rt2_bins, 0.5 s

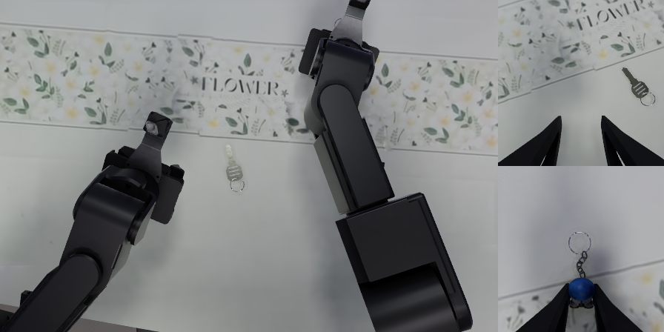R 637 -120 14, 41 -15 -90, -32 -95 1, 25. L 455 152 75, 41 -18 -90, -40 -92 0, 41. Camera 395 41 778, 8 -2 -100, -2 -100 2

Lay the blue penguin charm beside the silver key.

0 122 132 139 128 129 134 208 128 129 128 129 128 129 144
